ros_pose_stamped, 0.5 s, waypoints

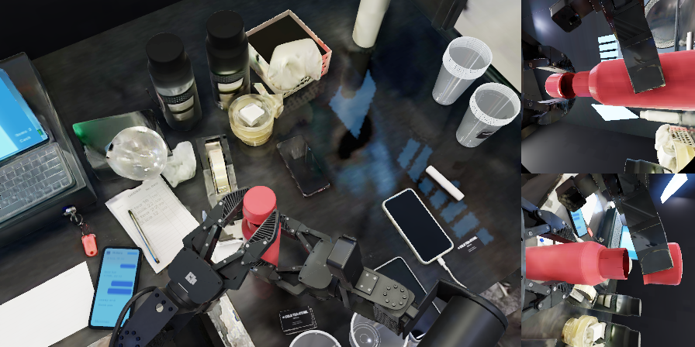R 457 -13 161, 72 64 -28, 67 -75 -1, 61. L 454 -21 295, 49 -83 27, 86 51 0, 46. Camera 222 50 889, 42 -13 -90, -29 -96 0
right_pose: {position: {x: 0.4567, y: -0.0126, z: 0.1606}, orientation: {x: -0.749, y: -0.284, z: -0.559, w: 0.215}}
right_gripper: {position: 0.0607}
left_pose: {position: {x: 0.4538, y: -0.0206, z: 0.2954}, orientation: {x: 0.299, y: 0.523, z: -0.396, w: 0.693}}
left_gripper: {position: 0.0456}

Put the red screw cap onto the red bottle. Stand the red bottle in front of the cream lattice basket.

right_pose: {position: {x: 0.4583, y: -0.0122, z: 0.1678}, orientation: {x: -0.743, y: -0.284, z: -0.567, w: 0.215}}
right_gripper: {position: 0.0455}
left_pose: {position: {x: 0.4524, y: -0.0218, z: 0.2917}, orientation: {x: 0.298, y: 0.522, z: -0.398, w: 0.693}}
left_gripper: {position: 0.0323}
